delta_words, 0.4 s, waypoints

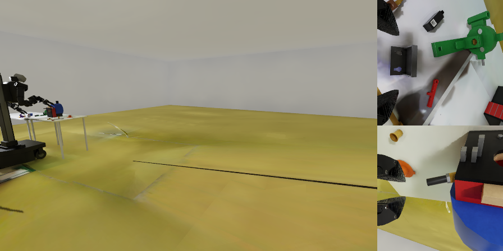R -2494 342 3282, 53 62 58, 17 -75 64, 25. L -3185 519 3458, 66 70 28, 40 0 -92, 92. Camera 562, 0 21 98, 100 0 0

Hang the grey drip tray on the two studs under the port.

R right 1 up 1 tipaway 0 open 1 L right 35 down 44 away 19 cw 1
